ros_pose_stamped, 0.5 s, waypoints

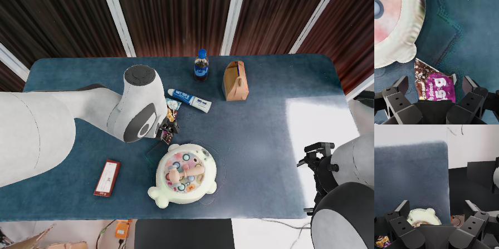R 335 -251 310, 0 1 -100, -100 3 0, 85. L 553 114 68, 0 0 -100, 17 99 0, 85. Camera 263 -7 767, 42 3 -91, 4 -100 -1
right_pose: {position: {x: 0.3350, y: -0.2508, z: 0.3098}, orientation: {x: -0.698, y: 0.716, z: 0.004, w: 0.001}}
right_gripper: {position: 0.0850}
left_pose: {position: {x: 0.5526, y: 0.1144, z: 0.0685}, orientation: {x: 0.086, y: 0.996, z: 0.000, w: 0.000}}
left_gripper: {position: 0.0849}

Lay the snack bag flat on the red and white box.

left_pose: {position: {x: 0.5656, y: 0.1108, z: 0.0176}, orientation: {x: 0.086, y: 0.996, z: 0.000, w: 0.001}}
left_gripper: {position: 0.0847}
